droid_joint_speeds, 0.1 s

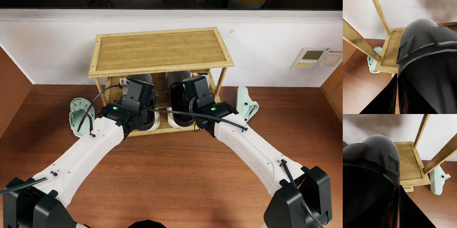R joints 28 99 86 -27 23 17, 462 -70 246, 81 -1 -59, 0 -100 3, 8. L joints -23 92 80 -36 -36 -18, 428 174 245, 73 33 -60, 26 -95 -20, 9. Camera -11 9 786, 59 1 -80, 2 -100 0

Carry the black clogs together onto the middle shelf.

[0.01, 0.02, 0.01, -0.01, 0.05, 0.01, 1.00, 0.01, 0.00, 0.02, -0.02, 0.00, -0.02, 1.00]
